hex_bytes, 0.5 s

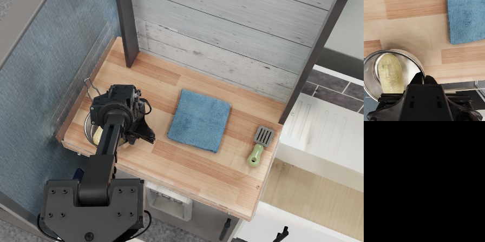R -93 792 318, -1 100 -1, 88 0 -48, 6. Camera 850, 0 92 40, 100 0 0

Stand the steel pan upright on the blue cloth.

96595974D7FC7D9625FFF
